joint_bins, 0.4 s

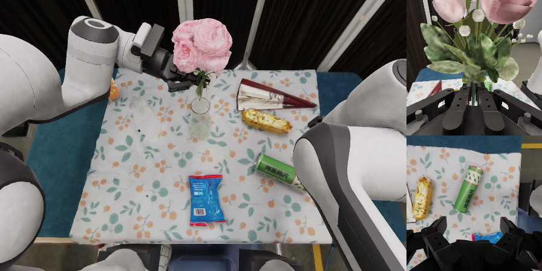R joints -1 -39 0 -153 -1 113 44, 334 -257 306, -1 -2 -100, -100 -1 1, 85. L joints 15 13 -15 -116 -68 91 84, 519 25 342, -21 -94 -26, -98 21 0, 6. Camera 156 2 854, 37 2 -93, 6 -100 1

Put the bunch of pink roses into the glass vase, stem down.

128 128 128 128 128 128 128 255 127 138 128 123 129 135 141 0
